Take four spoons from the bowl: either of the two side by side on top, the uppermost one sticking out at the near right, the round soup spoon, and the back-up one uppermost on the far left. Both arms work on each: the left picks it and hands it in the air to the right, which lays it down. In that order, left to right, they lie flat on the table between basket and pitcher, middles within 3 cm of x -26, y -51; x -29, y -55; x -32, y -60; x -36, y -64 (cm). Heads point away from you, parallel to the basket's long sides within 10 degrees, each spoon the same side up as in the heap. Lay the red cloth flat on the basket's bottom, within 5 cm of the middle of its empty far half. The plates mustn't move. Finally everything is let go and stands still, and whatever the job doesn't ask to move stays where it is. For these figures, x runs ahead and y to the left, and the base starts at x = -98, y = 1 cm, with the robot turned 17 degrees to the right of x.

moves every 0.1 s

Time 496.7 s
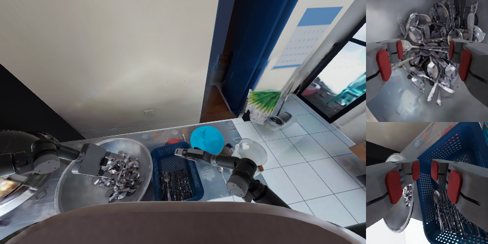C550 R495679337436565542571570499026e591623242 L394703322522596515493517402100e344577260 E500550

hold
R500499500500500500505
hold
hold
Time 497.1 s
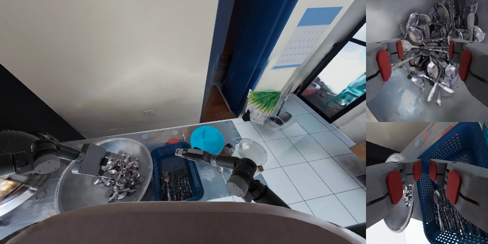C550 R495679337436565542571570499026e591623242 L394703322522596515493517402100e344577260 E500550

R499500500500500500505
hold
hold
hold
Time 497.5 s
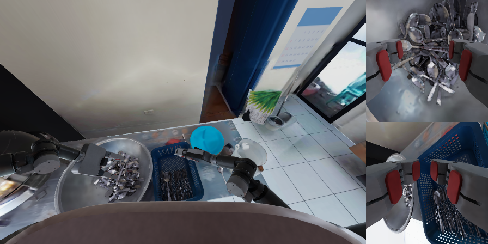C550 R495679337436565542571570499027e591623242 L394703322522596515493517402100e344577260 E500550

hold
hold
hold
R500499500500500500505
